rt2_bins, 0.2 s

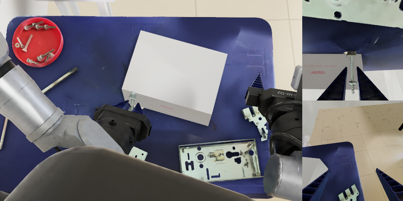R 443 -213 142, 81 13 -57, 16 -99 1, 103. L 308 87 46, 58 -1 -82, -4 100 -3, 24. Camera 137 -16 906, 22 7 -97, 31 -95 0

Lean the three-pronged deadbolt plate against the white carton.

0 125 129 121 127 131 136 29 122 128 132 128 128 128 196
